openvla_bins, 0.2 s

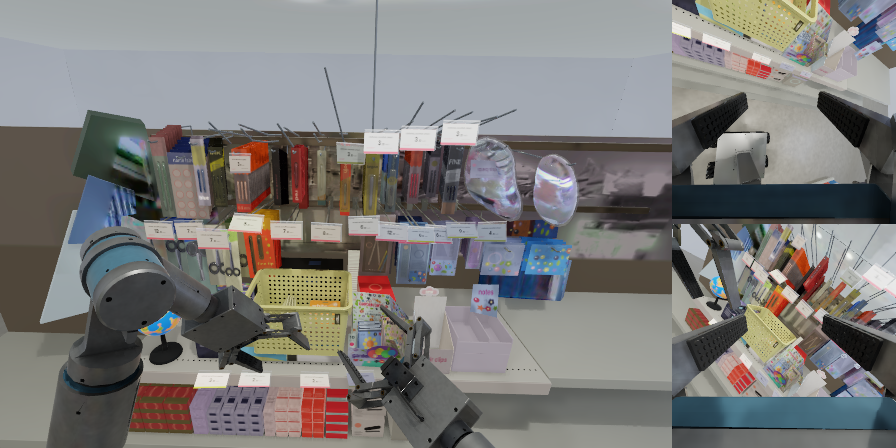R 44 180 543, -40 -25 88, 70 -70 12, 93. L -94 242 585, 38 59 71, 89 -46 -9, 89. Base. Camera 745, 2 -94 -34

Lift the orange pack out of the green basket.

128 128 128 128 128 128 253 128 128 128 128 128 128 240 136 130 127
